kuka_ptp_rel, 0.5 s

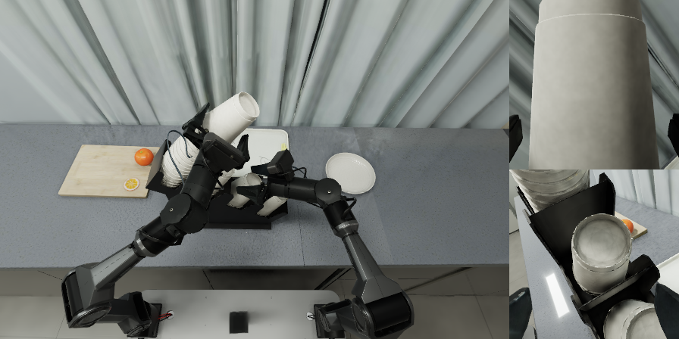R joints 16 81 -74 72 52 -60, 298 -23 273, 34 89 -29, 86 -42 -28, 85. L joints -60 85 -101 78 42 -24, 331 29 448, 96 -26 10, -13 -72 -68, 104. Camera -82 -27 883, 56 -2 -83, 1 -100 3

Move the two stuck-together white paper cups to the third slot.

R: PTP_REL {A1 -0.01, A2 0.00, A3 0.00, A4 0.00, A5 0.06, A6 0.00}
R: GRIP(85.6)
L: PTP_REL {A1 -0.01, A2 0.03, A3 -0.37, A4 -0.25, A5 0.23, A6 0.21}
L: GRIP(75.9)
